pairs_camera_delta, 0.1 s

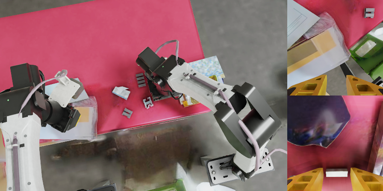R 68 -12 967, 1 20 98, 97 -25 4, 32. L -207 55 809, 25 13 96, 87 40 -28, 22. Camera 959, 0 -19 -98

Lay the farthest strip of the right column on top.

R: grip=-2 | L: position x=+0 y=+0 z=+0 grip=+1
